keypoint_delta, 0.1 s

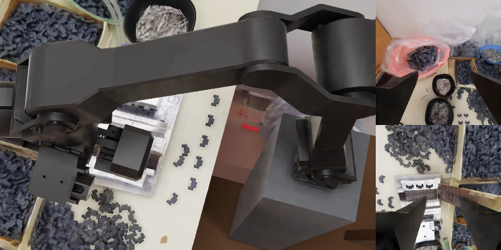R -151 658 175, -14 99 4, -95 -14 27, 52. L -264 477 -151, -74 64 22, 27 -2 96, 86. Camera 756, -1 95 30, 100 1 0

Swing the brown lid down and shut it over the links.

R466472516497502501489495503 L500500500500500500500500500
